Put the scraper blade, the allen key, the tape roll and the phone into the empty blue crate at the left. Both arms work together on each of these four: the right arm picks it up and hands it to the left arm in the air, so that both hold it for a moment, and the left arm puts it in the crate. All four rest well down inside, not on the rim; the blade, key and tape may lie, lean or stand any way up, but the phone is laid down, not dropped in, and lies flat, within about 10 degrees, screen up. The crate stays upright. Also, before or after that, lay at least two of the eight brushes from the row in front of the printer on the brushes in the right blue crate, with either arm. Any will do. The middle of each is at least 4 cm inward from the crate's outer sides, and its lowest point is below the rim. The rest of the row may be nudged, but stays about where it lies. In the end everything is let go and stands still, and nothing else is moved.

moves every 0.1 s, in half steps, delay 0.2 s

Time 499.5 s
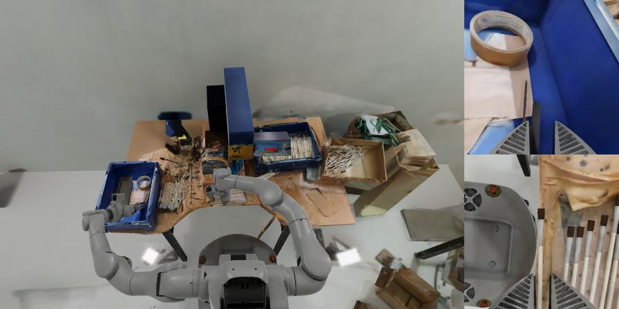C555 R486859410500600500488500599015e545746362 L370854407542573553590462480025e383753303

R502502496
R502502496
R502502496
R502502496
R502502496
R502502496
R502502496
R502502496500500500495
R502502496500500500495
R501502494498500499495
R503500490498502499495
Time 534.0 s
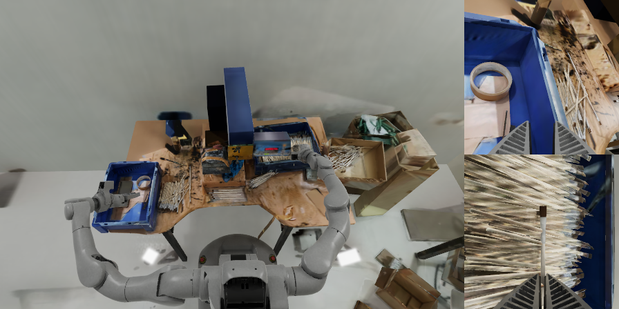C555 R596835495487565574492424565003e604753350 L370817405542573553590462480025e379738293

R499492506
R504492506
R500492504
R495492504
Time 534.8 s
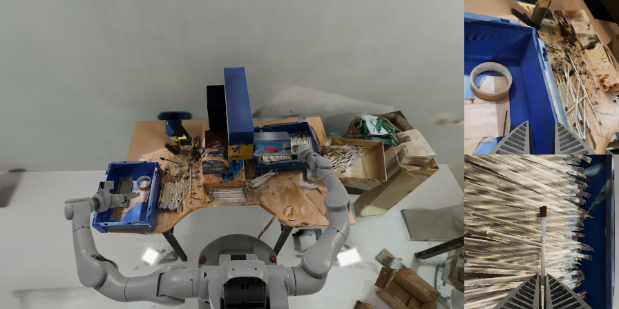C555 R595835495486565574492424565003e604753350 L370817405542573553590462480025e379738293

R499492506
R500492504
R498492504
R497492505
R504490506
R504490506
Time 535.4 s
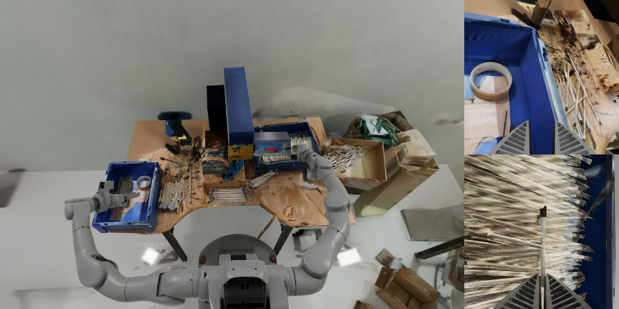C555 R595835495486565574492424565003e604753350 L370817405542573553590462480025e379738293

R499490506
R499490506
R499490506
R500492504
R500492504
R502492505
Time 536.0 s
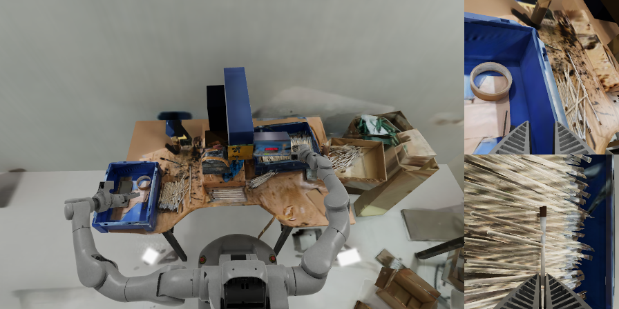C555 R595835495486565574492424565003e604753350 L370817405542573553590462480025e379738293

R504492506
R504492505
R498494504
R498494504
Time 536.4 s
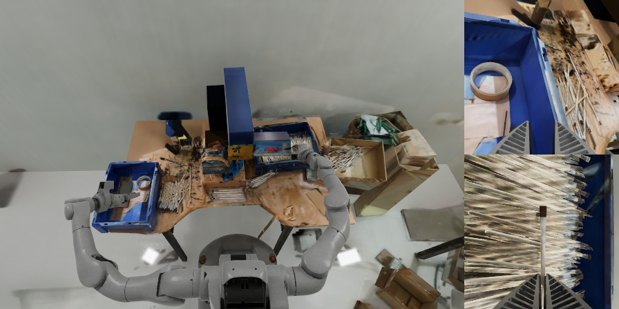C555 R595835496486565575492424565003e604753350 L370817405542573553590462480025e379738293

R500494504
R500494504
R500494504
R498494504
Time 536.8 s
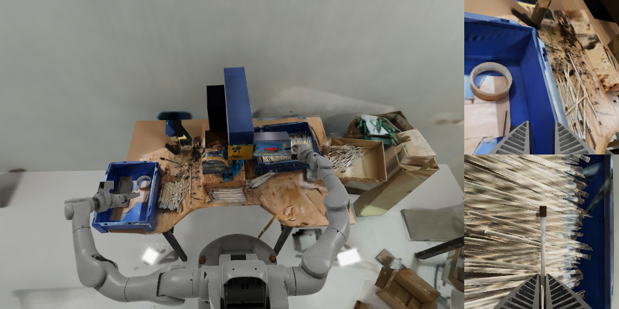C555 R595834496486565575492424565003e604753350 L370817405542573553590462480025e379738293

R496496503
R496496503
R496496503502500501514
R496496503502500501513
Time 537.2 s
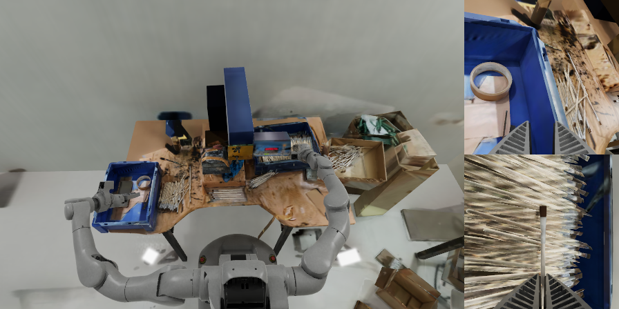C555 R596834496487565575492424565003e604753350 L370817405542573553590462480025e379738293

R499496502502500501509
R504496502
R504496502
R502498501
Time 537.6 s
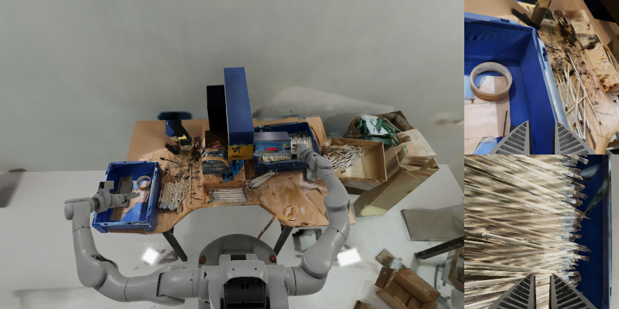C555 R595834496486565575492424564015e604753350 L370817405542573553590462480025e379738293

R504498502
R512474490497502501500
R519452476
R532430456
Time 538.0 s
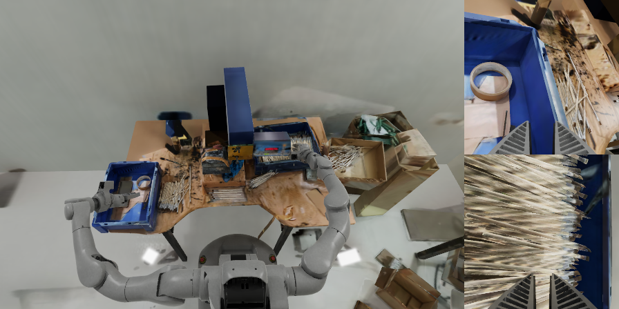C555 R594834495485565574493425565015e607751348 L370817405542573553590462480025e379738293

R538426439498502499500
R536440435
R528456445
R522476453
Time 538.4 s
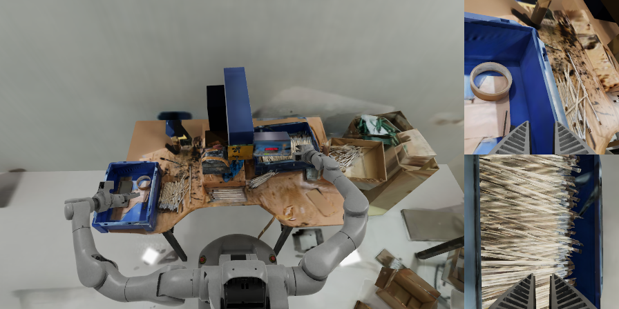C555 R598822484485567573492426566015e619743339 L370817405542573553590462480025e379738293

R517482462
R513488475
R512490481
R510492480
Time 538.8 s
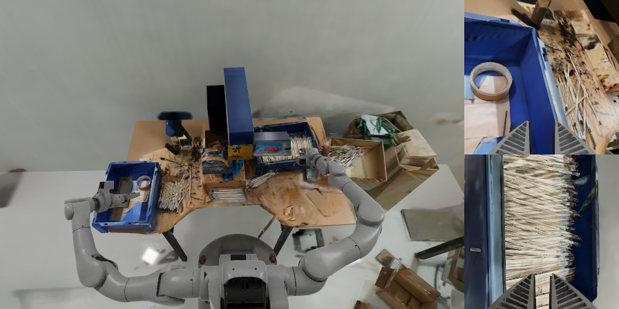C555 R600819476486566573493425566015e626739331 L370817405542573553590462480025e379738293

R510494480
R510494485
R509494487
R508496488
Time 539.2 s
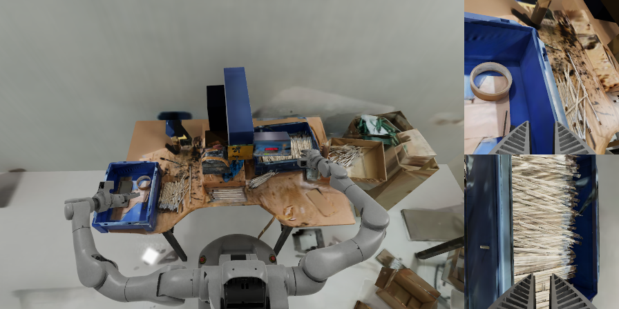C555 R601818472486566573493425566015e627739328 L370817405542573553590462480025e379738293

R508496488
R507496490
R507496490
R505498494
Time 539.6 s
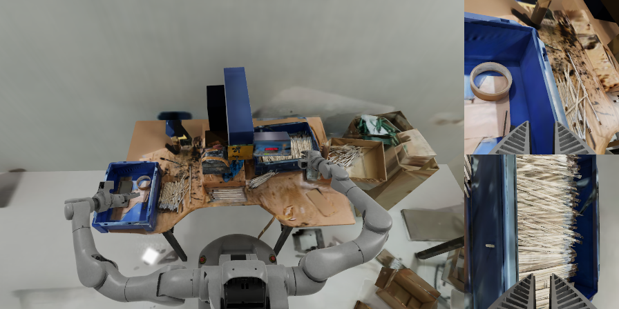C555 R601817470486566573493425566015e629738326 L370817405542573553590462480025e379738293

R506498496
R505498498
R504500500
R504500500
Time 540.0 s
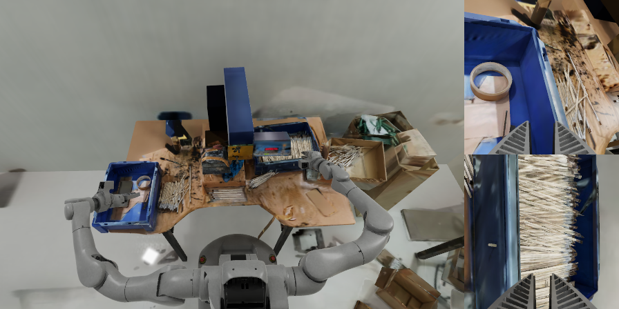C555 R602817469486566573493425566015e629738325 L370817405542573553590462480025e379738293

R504500500
R504500500
R504500500
R504500500
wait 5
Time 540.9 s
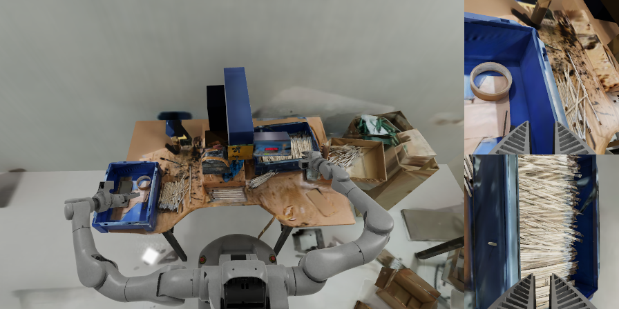C555 R602817470486566573493425566015e629738325 L370817405542573553590462480025e379738293

hold
hold
hold
hold
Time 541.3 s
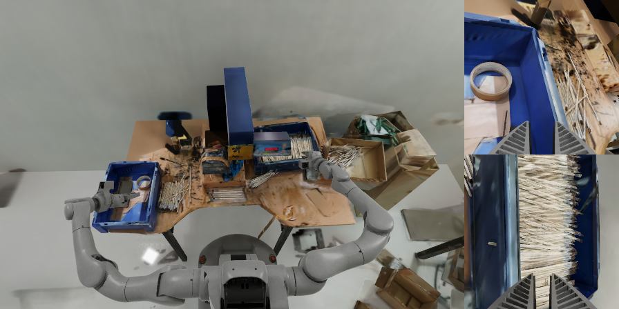C555 R602817470486566573493425566015e629738325 L370817405542573553590462480025e379738293

hold
hold
hold
hold
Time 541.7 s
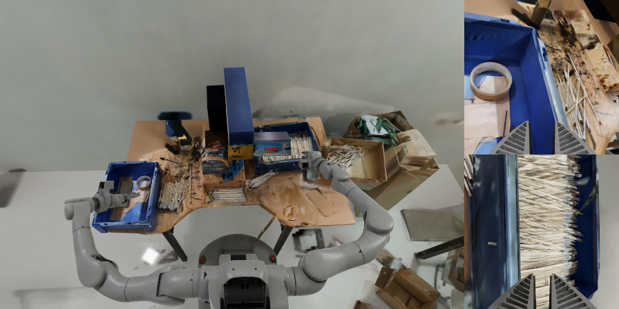C555 R602817470486566573493425566015e629738325 L370817405542573553590462480025e379738293

done
